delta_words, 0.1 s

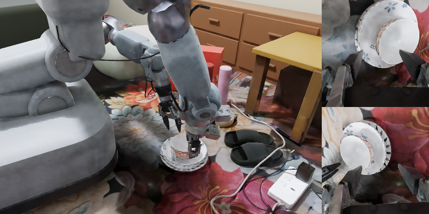R 103 607 697, -3 92 39, 6 40 -92, 68. L 55 636 851, 24 93 -27, 62 -37 -69, 66. Camera 758, 0 53 85, 100 0 0

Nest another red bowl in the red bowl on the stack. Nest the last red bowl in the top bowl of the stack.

R right 1 near 1 tipaway 0 open 2 L left 8 up 23 away 11 tipaway 0 open 3
